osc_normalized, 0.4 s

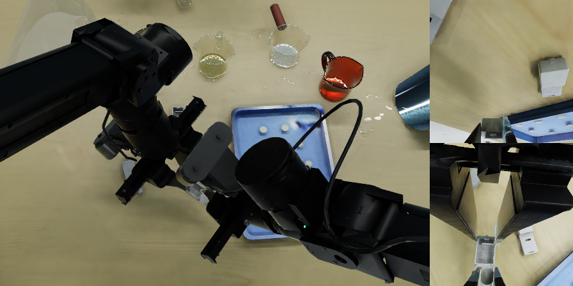R 209 -9 72, 39 55 -73, 82 -57 1, 9. L 229 24 48, -29 -38 -88, 82 -58 -2, 17. Camera 2 12 711, 40 -4 -92, 0 -100 4

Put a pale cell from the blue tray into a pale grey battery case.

[0.044, 0.086, -0.066, 0.000, 0.000, 0.000, 0.92, 0.000, 0.000, 0.000, 0.000, 0.000, 0.000, 0.94]
